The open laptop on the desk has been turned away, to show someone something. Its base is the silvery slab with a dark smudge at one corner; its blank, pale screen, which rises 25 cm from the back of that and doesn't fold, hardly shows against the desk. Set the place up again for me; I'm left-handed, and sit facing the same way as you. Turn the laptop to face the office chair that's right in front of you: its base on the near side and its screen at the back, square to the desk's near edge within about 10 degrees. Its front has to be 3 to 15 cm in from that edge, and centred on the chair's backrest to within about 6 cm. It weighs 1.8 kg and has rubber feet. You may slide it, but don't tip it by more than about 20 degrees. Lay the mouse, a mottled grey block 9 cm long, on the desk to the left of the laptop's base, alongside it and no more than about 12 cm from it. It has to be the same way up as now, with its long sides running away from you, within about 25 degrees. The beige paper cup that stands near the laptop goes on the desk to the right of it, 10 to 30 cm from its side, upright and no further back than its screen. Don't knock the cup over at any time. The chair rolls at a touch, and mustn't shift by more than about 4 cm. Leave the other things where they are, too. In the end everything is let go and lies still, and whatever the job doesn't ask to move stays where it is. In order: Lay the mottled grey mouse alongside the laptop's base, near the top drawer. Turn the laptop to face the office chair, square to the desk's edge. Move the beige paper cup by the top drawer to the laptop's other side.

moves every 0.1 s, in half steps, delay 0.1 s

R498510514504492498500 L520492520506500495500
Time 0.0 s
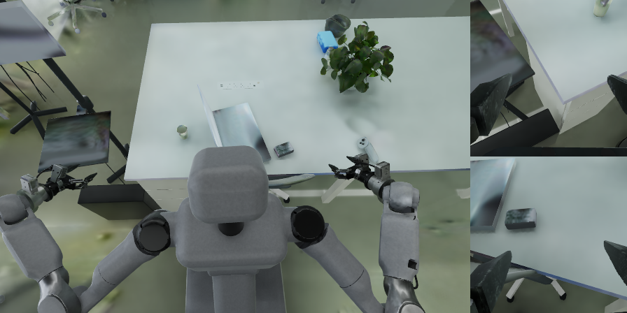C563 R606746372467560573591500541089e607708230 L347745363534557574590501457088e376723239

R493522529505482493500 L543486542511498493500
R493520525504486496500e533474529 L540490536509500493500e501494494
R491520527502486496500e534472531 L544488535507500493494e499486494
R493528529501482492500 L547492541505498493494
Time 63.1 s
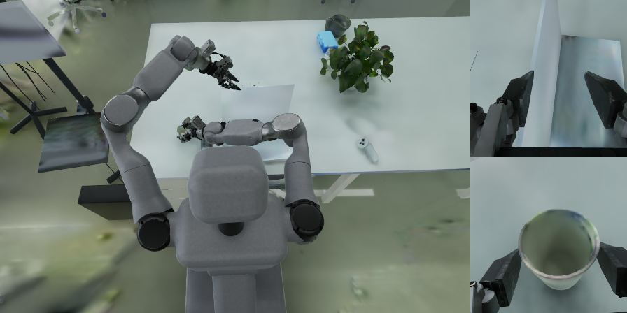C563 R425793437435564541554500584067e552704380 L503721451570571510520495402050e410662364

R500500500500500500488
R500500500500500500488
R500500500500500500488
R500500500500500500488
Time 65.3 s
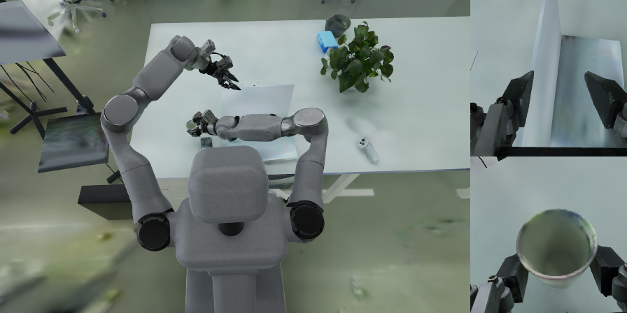C563 R442779434436564542555501583053e570693378 L503721451570571510520495402050e410662364

R550482498
R548484495500502500500
R559482491
R574480494
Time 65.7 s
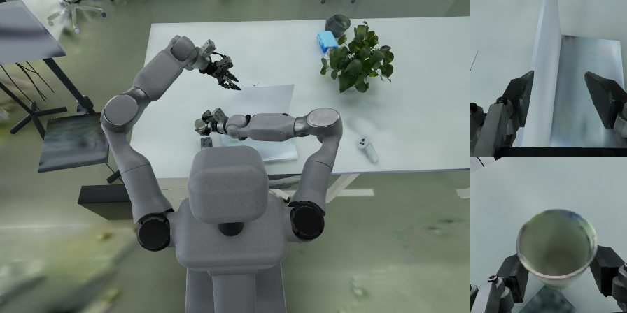C563 R453774433436564542556501583053e580690374 L503721451570571510520495402050e410662364

R550486498
R550488497500502500500
R562486493e555496468
R576484496500502498500e564496461
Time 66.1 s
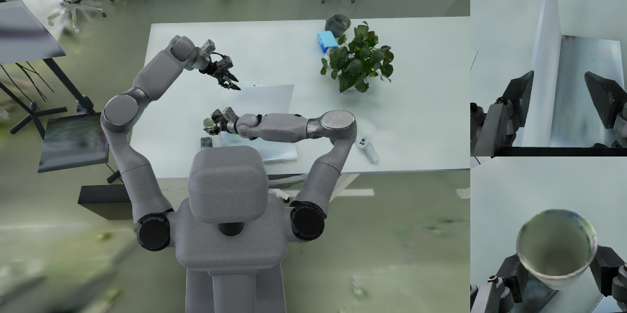C563 R465771432436564543556501583054e591687369 L503721451570571510520495402050e410662364

R550486498
R546486497502502502500
R560486493
R576488496
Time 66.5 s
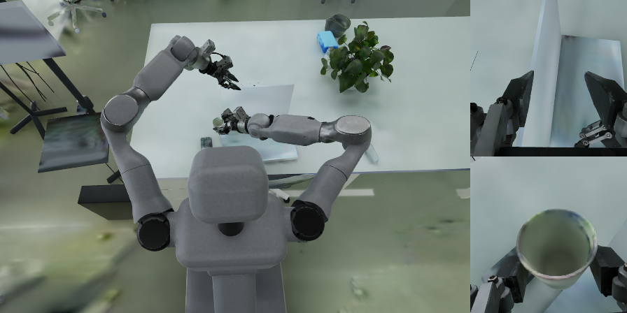C563 R476769431437564544557500582054e600686363 L503721451570571510520495402050e410662364

R552492498500502500500
R552494498
R564494495500502500500
R578492499
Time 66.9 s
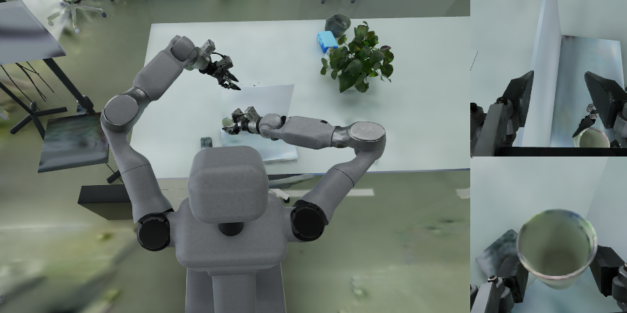C563 R488767431437564545558500581054e609685355 L503721451570571510520495402050e410662364

R552494498
R552496498498502500500
R564496495
R578496499500504498500
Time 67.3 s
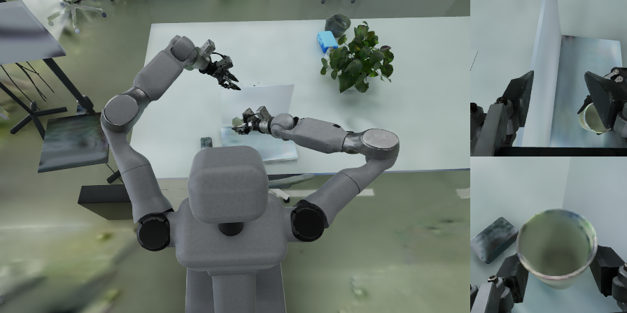C563 R500766430437564545559501581054e616684347 L503721451570571510520495402050e410662364

R554498500
R550498498
R564498497500502500500
R578500499
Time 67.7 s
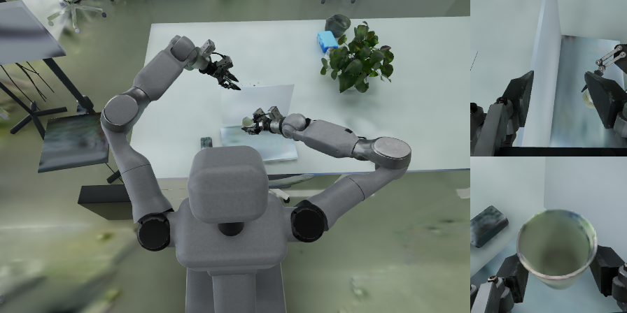C563 R512765429438564545560500580054e622684339 L503721451570571510520495402050e410662364

R554500500
R554502500
R564502499500502500500
R581504503
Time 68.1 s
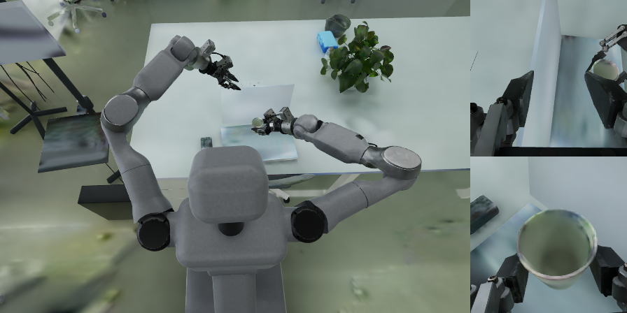C563 R524765429439565546560500580054e627685330 L503721451570571510520495402050e410662364

R555500502
R555502502500504502500
R564504499
R581508501500506500500
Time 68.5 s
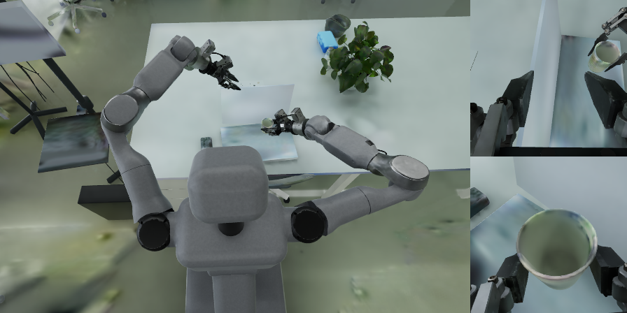C563 R536766428439564546561501579054e630687322 L503721451570571510520495402050e410662364

R557504504
R552504500
R564506499
R581510503
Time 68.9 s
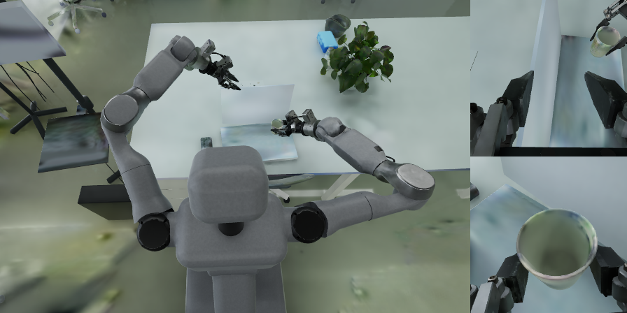C563 R548767428440564547562500578054e633688316 L503721451570571510520495402050e410662364

R557506504
R555506502500504500500
R562508499
R579514501500506500500
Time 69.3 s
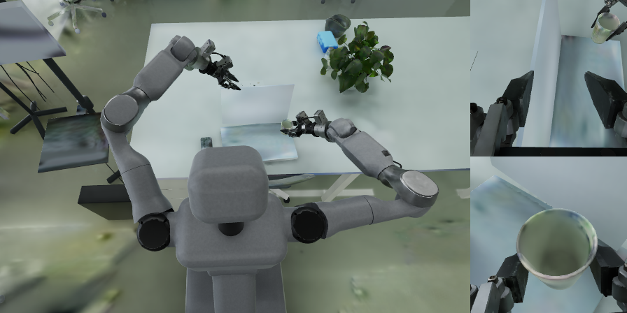C563 R559768428440564548563500578054e634690311 L503721451570571511520495402050e410662364

R557510502
R554512498
R562514497
R580520499
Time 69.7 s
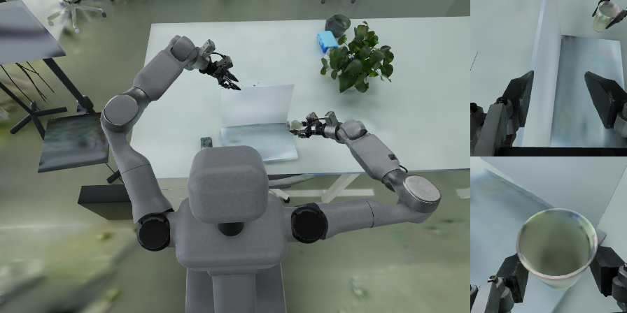C563 R571770428441564549564500577054e634691307 L503721451570571511520495402050e410662364

R556516500
R556518500498504498500
R564520497
R578524497500504500500
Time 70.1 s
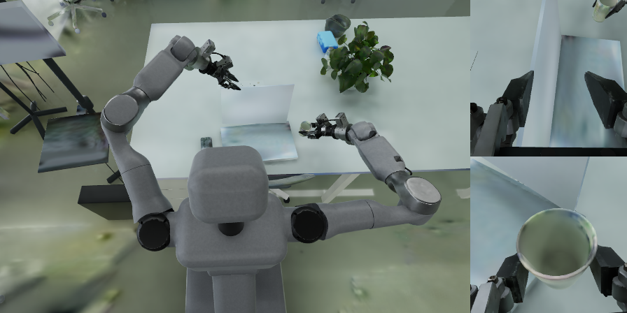C563 R583772428441564549565500576054e635691306 L503721451570571511520495402050e410662364

R556520498
R554522496
R562524497
R576530498498504498500
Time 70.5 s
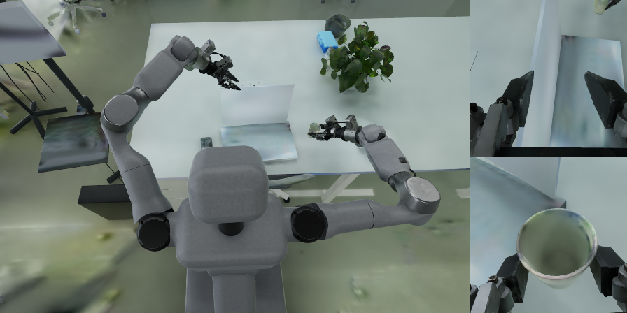C563 R595775428441563551565500576054e635691306 L503721451570571511520495402050e410662364

R554524496
R550524497
R558530500
R574538498498504498500
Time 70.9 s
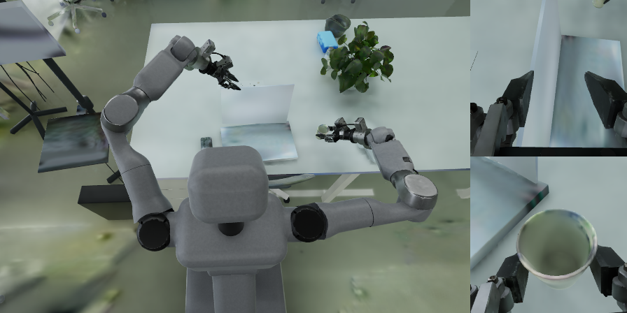C563 R608780429442563551566500575054e634691310 L503721451570571511520495402050e410662364

R552530494
R538542494
R534556498
R527562493
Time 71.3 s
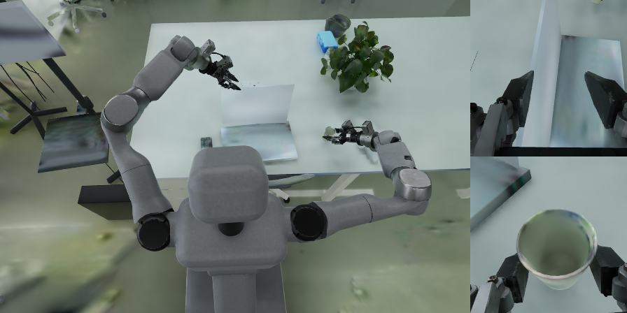C563 R616787429443563553568500574054e633692315 L503721451570571511520495402050e410662364

R515550490
R503526494498500498536
R504512496500502500536
R502504498500500500527
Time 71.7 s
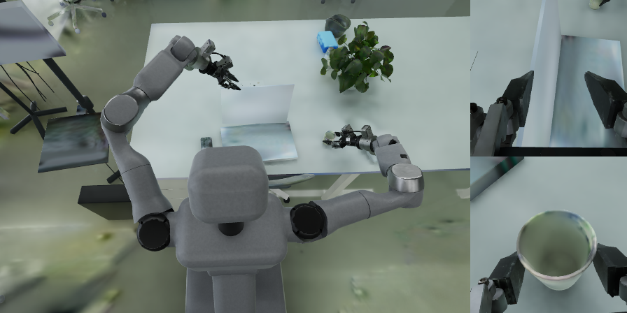C563 R618793428444564552568500573070e632693319 L503721451570571511520495402050e410662364

R502504496498500500510
R502502496
R502502498
hold
